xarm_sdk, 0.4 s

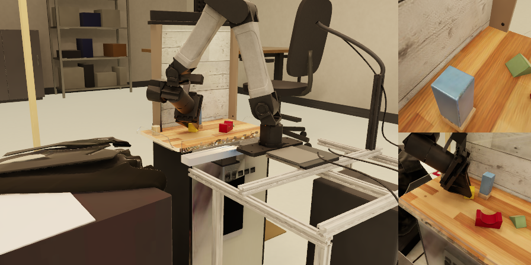R 320 46 17, 49 -72 -50, -83 -56 1, 26. Camera -720 754 324, 79 -56 -25, -58 -82 1
arm.set_servo_cartesian([319.8, 45.8, 17.4, 179.2, -60.1, -55.1])
arm.set_gripper_position(294)

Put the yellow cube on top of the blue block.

arm.set_servo_cartesian([321.3, 48.0, 37.8, 178.1, -59.1, -51.3])
arm.set_gripper_position(0)
